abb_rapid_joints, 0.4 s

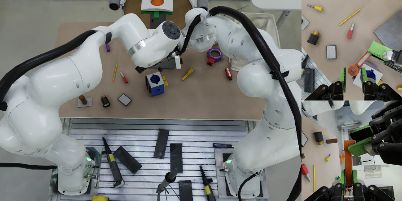R joints 16 20 12 -114 84 99 146, 418 80 179, -43 90 -11, 8 16 98, 14. L joints -20 -8 -30 -118 16 102 -105, 357 76 203, 17 32 -93, 77 -64 -8, 30. Camera -245 18 1165, 42 2 -91, 2 -100 -1
T_ROB_R: MoveAbsJ [15.8,19.6,12.0,-113.7,83.9,99.0,146.5], vmax, fine, tool0;
T_ROB_R: g_MoveTo 13.7;
T_ROB_L: MoveAbsJ [-20.3,-8.0,-30.2,-117.8,15.6,102.4,-104.6], vmax, fine, tool0;
T_ROB_L: g_MoveTo 30.5;

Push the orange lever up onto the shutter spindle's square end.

T_ROB_R: MoveAbsJ [14.5,16.9,11.0,-115.1,85.6,100.2,146.1], vmax, fine, tool0;
T_ROB_R: g_MoveTo 0.0;
T_ROB_L: MoveAbsJ [-21.6,-8.0,-32.7,-113.9,18.5,98.1,-106.5], vmax, fine, tool0;
T_ROB_L: g_MoveTo 70.0;
